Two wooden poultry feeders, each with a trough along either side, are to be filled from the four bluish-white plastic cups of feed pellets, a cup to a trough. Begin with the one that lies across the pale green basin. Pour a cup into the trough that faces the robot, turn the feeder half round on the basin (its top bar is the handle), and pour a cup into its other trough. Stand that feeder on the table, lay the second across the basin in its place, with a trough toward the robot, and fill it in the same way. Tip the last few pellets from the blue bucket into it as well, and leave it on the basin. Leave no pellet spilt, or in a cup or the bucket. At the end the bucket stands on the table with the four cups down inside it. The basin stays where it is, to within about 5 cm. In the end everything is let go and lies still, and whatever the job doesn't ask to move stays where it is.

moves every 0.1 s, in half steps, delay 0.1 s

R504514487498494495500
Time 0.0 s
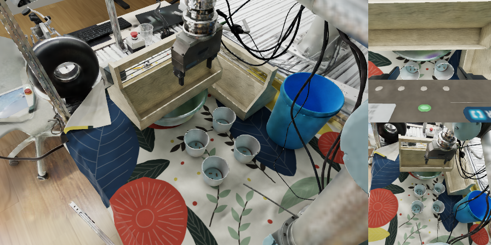C551 R513618395501600498424500435111

R517552446494474480500
R540600395490446457500
R567630352484420437500
R594630341483402425500
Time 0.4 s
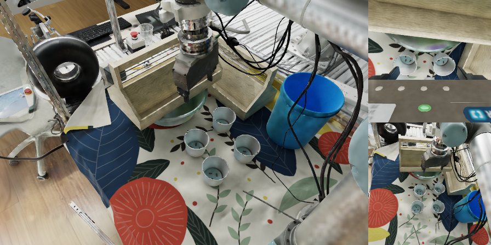C551 R517630383519598496440508421111

R612612350479392419500
R617584377481390420500
R606554409481398424500
R581530442486416438500
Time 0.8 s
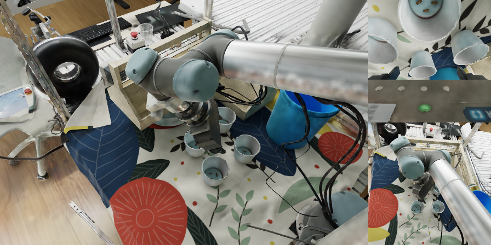C551 R537649358562578513507511401111

R548514470490444460500
R519504487497474483500
R505500498500494496500
hold
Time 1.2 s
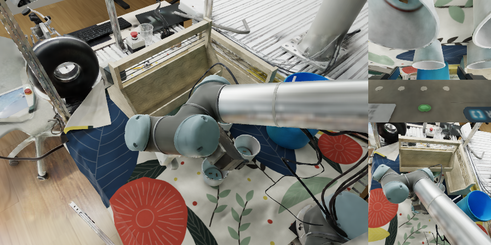C551 R545652352571563531540500408111

hold
hold
hold
R512514508
R543542521
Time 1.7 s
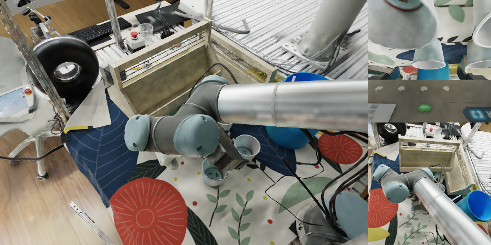C551 R545652352572563531539500408111

R576568530
R576562526
R543532512
R513508504
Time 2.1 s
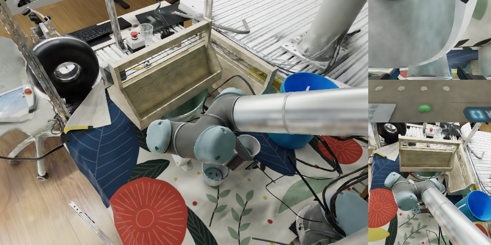C551 R556662356572562531539500408111

hold
hold
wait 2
R500500500500500500460
R500500500500500500460
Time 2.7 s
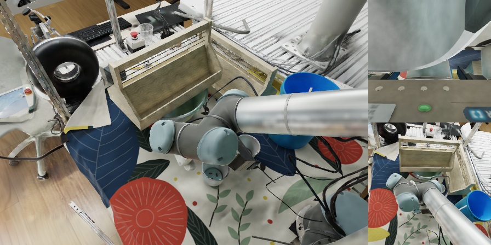C551 R557662357572562531539500408105

R500500500500500500460
R500500500500500500460
R500500500500500500460
R500500500500500500460
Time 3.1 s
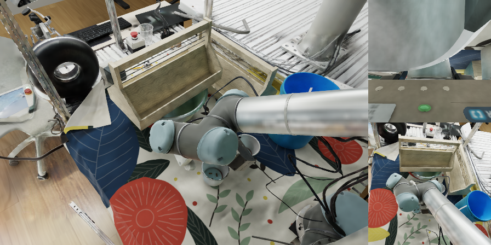C551 R557662357572562531539500408080

R494480508501492507490
R486460515503484512490
R467430542504476520490
R452416559505476522490
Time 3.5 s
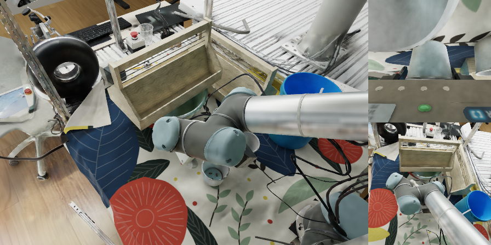C551 R555658359567566536545503411080

R437406576503476526490
R434408577503478526490
R433412579502480528490
R434412577502480528490
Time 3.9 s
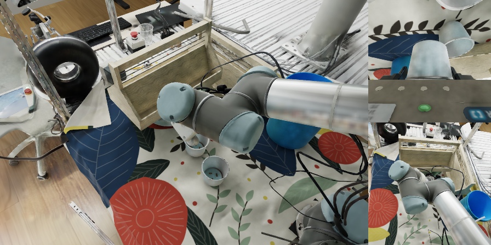C551 R545642371550574546556513418080

R434410577500478531490
R434410577500476533490
R439416571497476539490
R445424563495476538490
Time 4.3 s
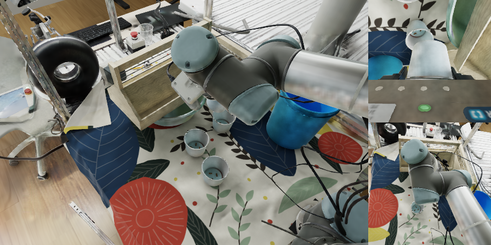C551 R533626385528581551563525427080

R456438550493478537490
R463450540495478533490
R477470524497484525490
R486482515497490516490
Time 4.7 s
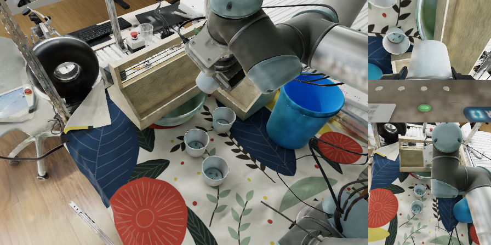C551 R525616394502587550566537434080

R494494508498496508490
R495496506497496505490
R494496504499496506490
R496496505497496505490
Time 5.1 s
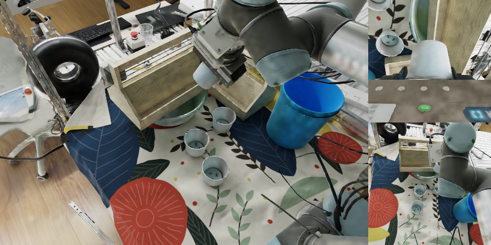C551 R524614396495587549566540437080

R496496503
hold
hold
hold
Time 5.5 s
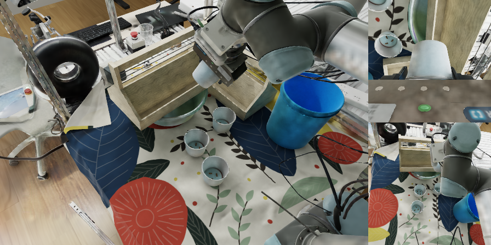C551 R523614396492587548566541437080

hold
hold
R493498505498496508490
R488494512495492515490
R482492518491484527490
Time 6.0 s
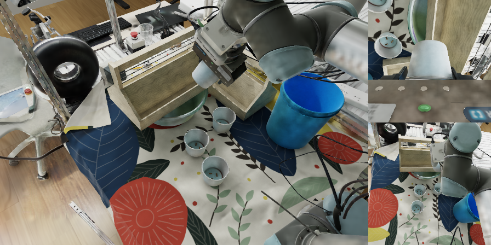C551 R522614396490587547566542438080

R482494520489480532490
R482500520488478539490
R482506520486480538490
R482512518484480537490
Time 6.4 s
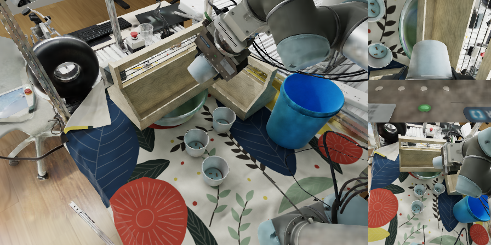C551 R519613400466586539564551442080

R482514518483480536490
R482516518481480535490
R482516520479480534490
R480512519481482531490
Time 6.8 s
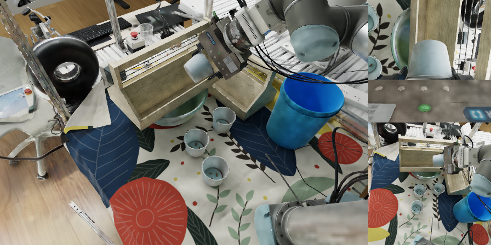C551 R515615403444579524558559444080

R481508522481482531490
R482504520480484528490
R483504521479484530490
R482502518477484529490
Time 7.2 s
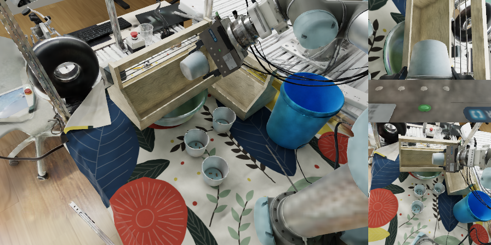C551 R512617407428569507553562442080

R484502519475482533490
R488500516474482532490
R492500512472482531490
R495498506470488530490
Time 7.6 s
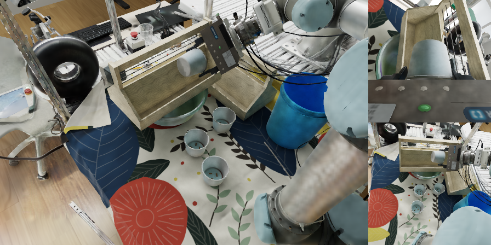C551 R509617409416553488548562438080

R496496505469492532490
R499498502469498532490
R501498503469500532490
R502498501474502527490
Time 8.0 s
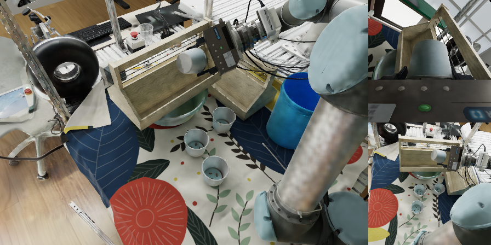C551 R508616409409532476539558428080

R501498503478502523490
R501498503489500513490
R501500503496500505490
R504494497503504490490
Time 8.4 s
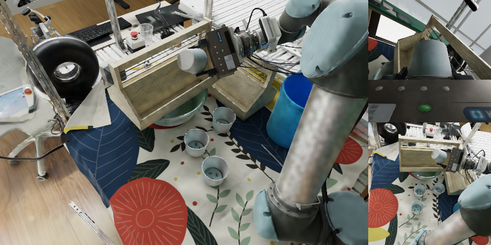C551 R508616410405518473532553422080

R506488492503508479490
R510478483506512470490
R511478481507512463490
R513478477507514459490
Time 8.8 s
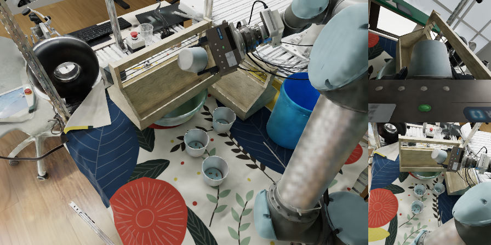C551 R509614408407531478535550421080

R513476477507516457490
R514476476507516457490
R514476476507516457490
R514478476507514459490
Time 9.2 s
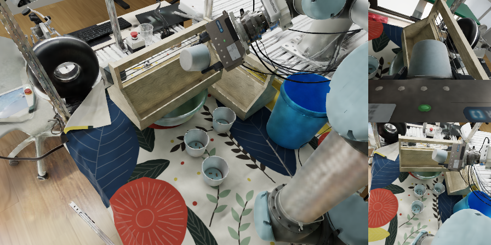C551 R512610404417555489540544420080

R515476474507516459490
R516476477507516459490
R516474477507516457490
R515474478507514457490
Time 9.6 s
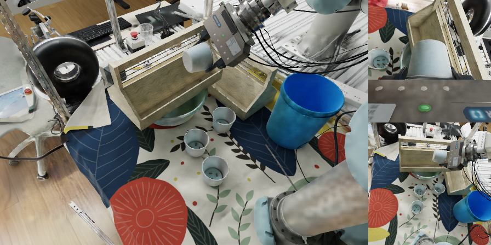C551 R515606400434575498543536417080

R516474477507514457490
R516472477507516457490
R516474477509516458490
R516472477509516458490
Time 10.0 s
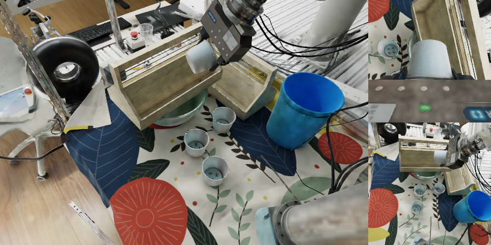C551 R518602396457590507544527414080

R516472477509514458490
R516474477506514461490
R513478477505512462490
R509488486503508479490
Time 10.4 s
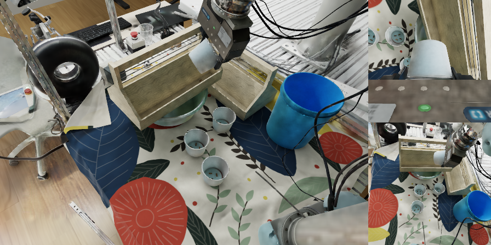C551 R520597392482597514542520411080

R503494495503504490490
hold
hold
hold
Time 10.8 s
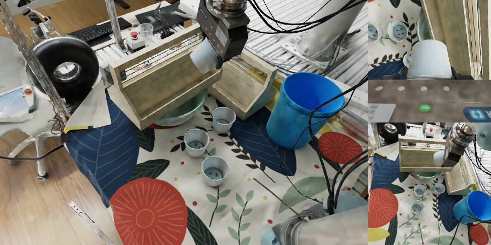C551 R521596390490598516541519411080

hold
R503518495497500496490
R510564478492506485490
R524628454486512469490
R542680427486516451490
R565706407491514436490
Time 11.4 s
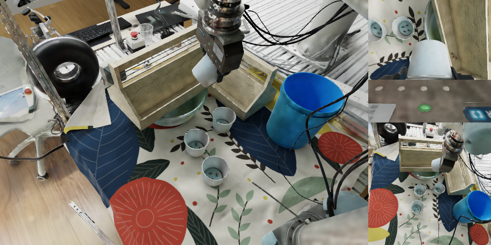C551 R524610385502599510538509408080

R586708395500512427490
R603690396510506423490
R612658405520498425490
R608622423529490432490
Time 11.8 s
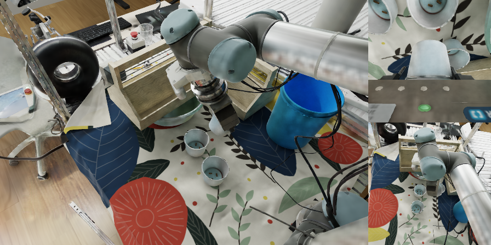C551 R540645367546588510532494406080

R594586443531486444490
R571554463529484458490
R545530480519488474490
R520512492508494488490
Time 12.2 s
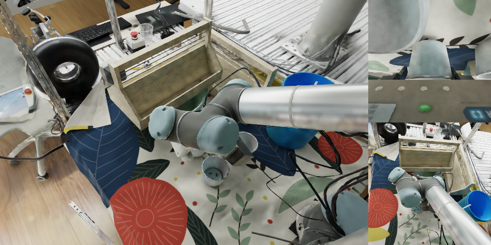C551 R556660357570565529539499408080

R504504497
hold
hold
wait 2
R500500500500500500524
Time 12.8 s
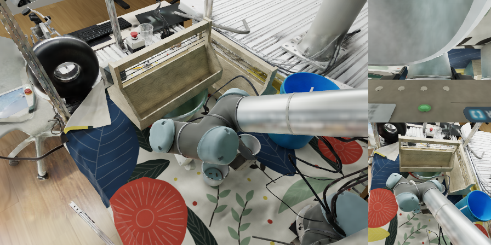C551 R557661357572562531540499408080

R500498500500500500524
R499470502499498502520
R496440503
R474414521492494512500
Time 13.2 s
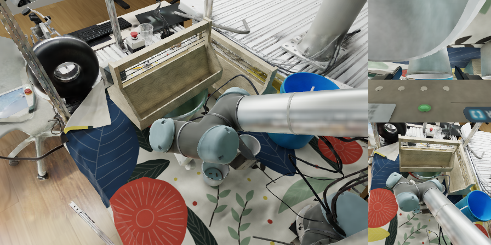C551 R557659357571563531540499409101

R453410537487492518500
R435410553482490524500
R431412556482492523500
R429414559482492523500
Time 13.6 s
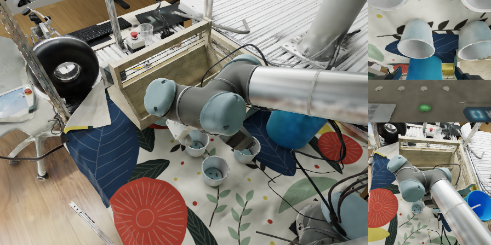C551 R548643363563572529545496411101

R429416559482492523500
R429418559482490523500
R429418559484492523500
R429418559484492523500
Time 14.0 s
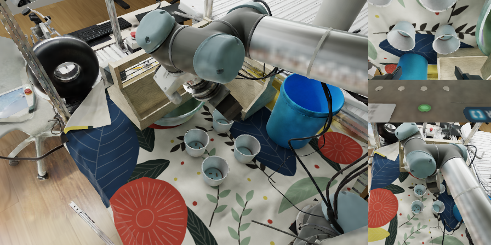C551 R535628374550583523551494414101

R427418560483492525500
R427418560483490525500
R428418561483492525500
R428418561483492525500
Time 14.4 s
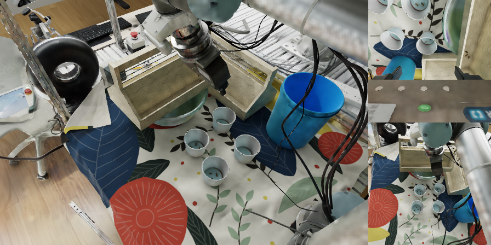C551 R522613384535592517556494418101

R428418561485492526500
R428418561484490528500
R431418560484492528500
R433418561484492528500
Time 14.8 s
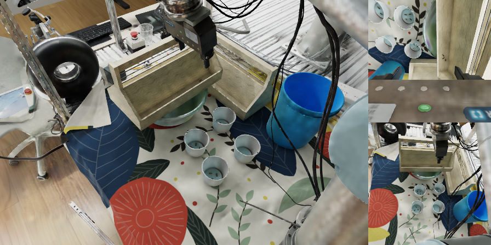C551 R508598395518598509562496421101

R434420559487492527500
R446434552490494522500
R456446541492496516500
R478472523495498506500
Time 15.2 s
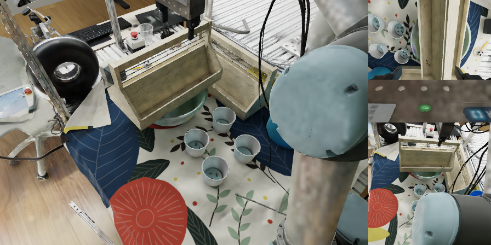C551 R497584405502600502565500424101

R490488511
R504502502
hold
hold
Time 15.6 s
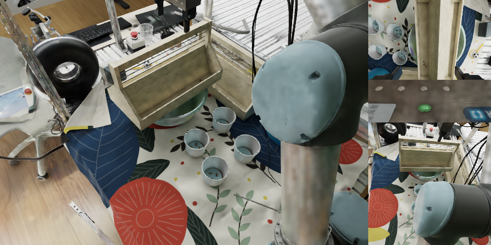C551 R495581407500600500566500425101

hold
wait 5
R489528510
R470590530
R455650538
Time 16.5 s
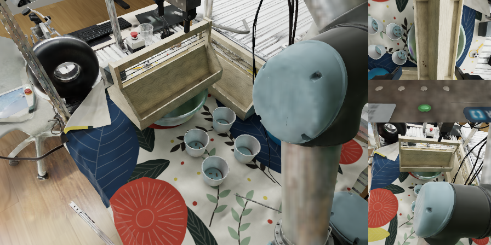C551 R494584408500600500566500425101

R462644528
R480580510
R495524502
hold
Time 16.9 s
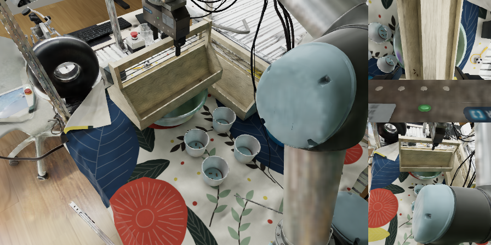C551 R489604413500600500566500425101

hold
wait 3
R499502497500500500460
R499500497500500500460
R498500499500500500460
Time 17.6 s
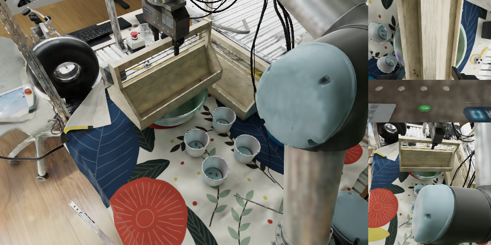C551 R489605413500600500566500425080

R500498500500500500460
R500500500500500500460
R500502500500500500460
R500502500500500500474
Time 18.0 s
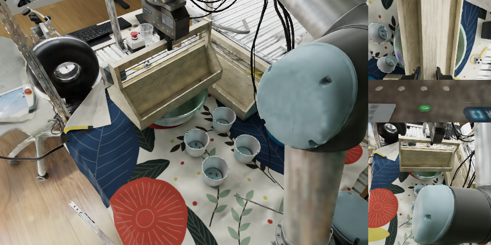C551 R489604413500600500566500425025

R500502500500500500480
R500502500500500500479
R500502500500500500479
R500496500
R500492500
R500486500
R499480502
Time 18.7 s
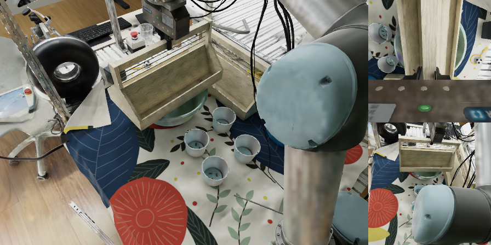C551 R489604412500600500566500425022

R499486502500512500490
R499492502500522500490
R499498502500546500490
R499498502500558500490
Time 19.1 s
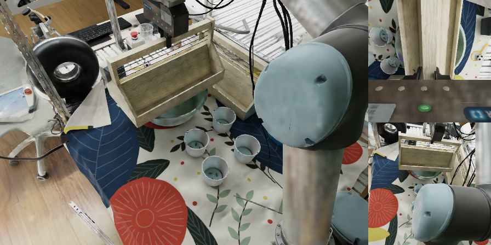C551 R489602412500600500559499419022

R499498502500584500490
R499498502500594500490
R499498502502612501490
R501498503502618501490
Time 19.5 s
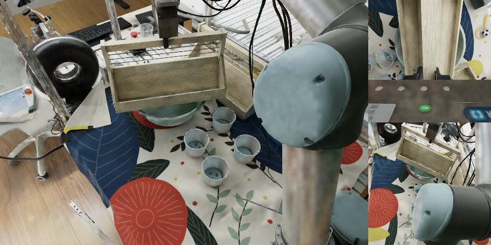C551 R489602412500600499511499401022

R501498503502626501490
R500494500502626501490
R500494500502628501490
R502494501502628501490
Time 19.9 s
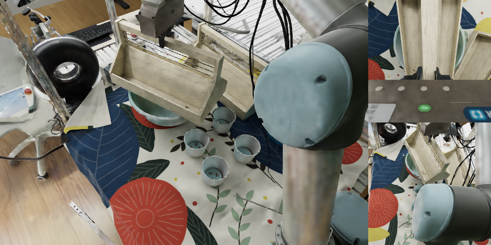C551 R489602412500600500438500421022

R500494500500626500490
R500496500500624500490
R500496500500618500490
R499498502502612501490
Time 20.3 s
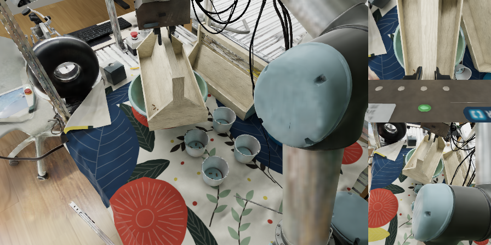C551 R489602412500600499401500488022

R500498500500600500490
R500498500500594500490
R500496500500578500490
R499498502502568501490
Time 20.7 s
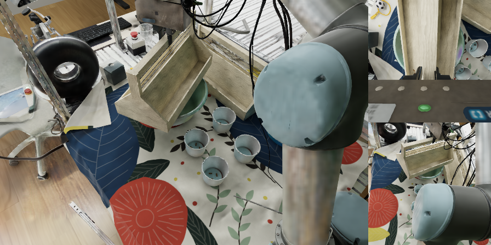C551 R489602412500600499413501549022

R499498502500550500490
R499498502500540500490
R500498500500520500490
R499502502502508501490
